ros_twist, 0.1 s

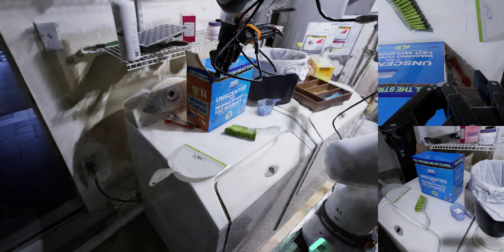R 490 43 316, 19 -3 -98, -6 100 -4, 33. Camera 11 535 570, 65 -48 -58, -59 -81 1

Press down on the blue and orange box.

twist: {linear: {x: 0.065, y: 0.076, z: -0.100}, angular: {x: -0.17, y: 0.10, z: 0.18}}
gripper: {position: 0.033}
